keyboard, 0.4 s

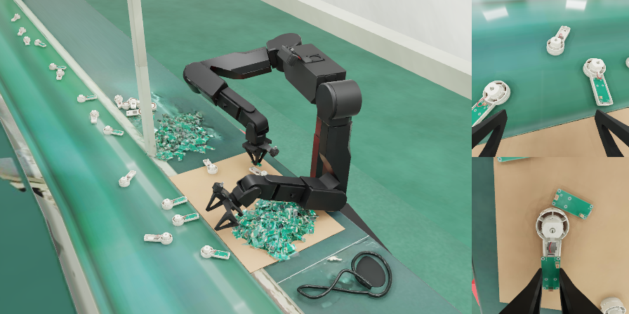R 82 1156 1659, 1 100 0, -73 1 -68, 18. L -75 1147 1313, -76 60 -25, -33 -1 95, 99. Camera 1213, 0 56 83, 100 0 0

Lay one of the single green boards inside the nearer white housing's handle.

R> w1 x4
